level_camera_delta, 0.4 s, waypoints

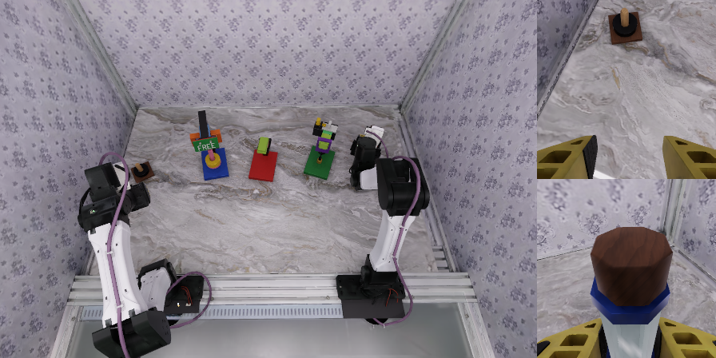R 366 870 678, 38 28 88, 92 0 -40, 27. L -392 747 381, -23 79 57, 93 0 37, 43. Camera 957, -1 86 50, 100 1 0

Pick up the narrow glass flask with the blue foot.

R483434438506501499488 L500500500500500500499
